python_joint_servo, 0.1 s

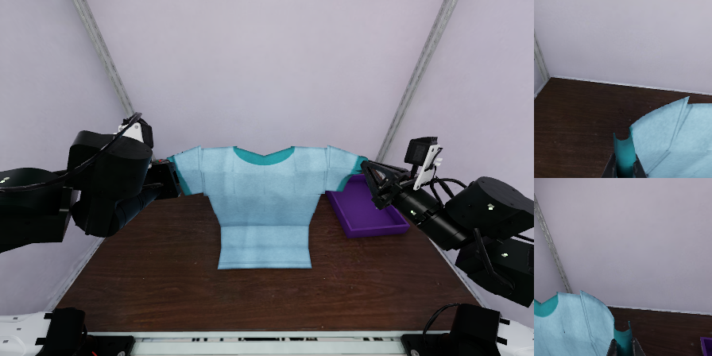R joints 41 44 26 28 12 11, 263 -219 331, 86 48 16, 51 -83 -23, 10. L joints -63 63 63 -32 -58 -36, 258 213 331, 96 -1 -28, 2 -99 13, 11. Camera -79 3 575, 78 0 -63, 0 -100 0
right.servo_j([0.723, 0.765, 0.461, 0.485, 0.210, 0.192])
right.gripper.move(0.010)
left.servo_j([-1.093, 1.101, 1.098, -0.553, -1.009, -0.626])
left.gripper.move(0.011)

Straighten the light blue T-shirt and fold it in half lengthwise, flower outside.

right.servo_j([0.788, 1.012, 0.454, 0.770, 0.576, 0.126])
right.gripper.move(0.000)
left.servo_j([-0.951, 1.152, 1.013, -0.289, -0.882, -0.518])
left.gripper.move(0.000)
